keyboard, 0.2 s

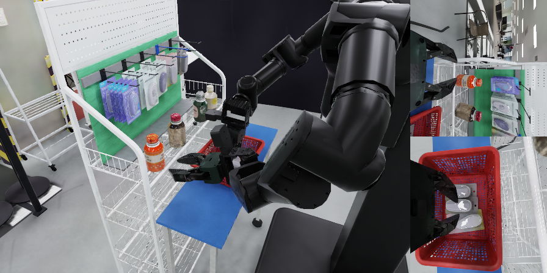R 113 689 900, -3 100 -2, 49 3 87, 51. L -95 530 659, -86 30 41, 43 0 90, 50. Camera 618, 0 54 84, 100 0 0

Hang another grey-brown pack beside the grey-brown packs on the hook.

R> a1 f6 x1
